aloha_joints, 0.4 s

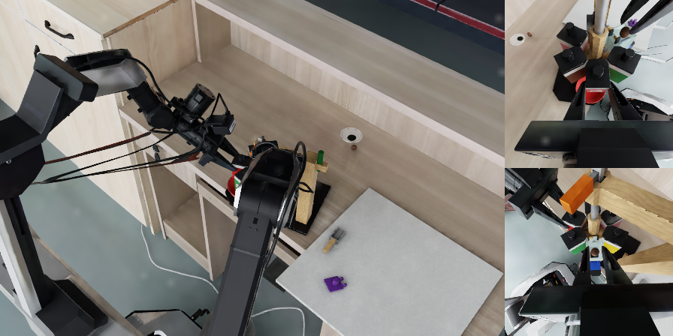R joints 23 130 -58 -40 20 -20, 445 -78 167, 52 64 -57, 78 -63 0, 19. L joints -24 142 -81 -22 -33 31, 459 28 135, 30 -76 -57, -93 -38 2, 34. Camera -151 -547 1073, 50 43 -75, 65 -76 0
[-0.417, 2.482, -1.410, -0.392, -0.581, 0.539, 0.32, 0.404, 2.273, -1.014, -0.700, 0.355, -0.349, 0.18]

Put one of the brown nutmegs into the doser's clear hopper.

[-0.417, 2.482, -1.410, -0.392, -0.581, 0.539, 0.00, 0.404, 2.276, -1.015, -0.696, 0.355, -0.349, 0.28]
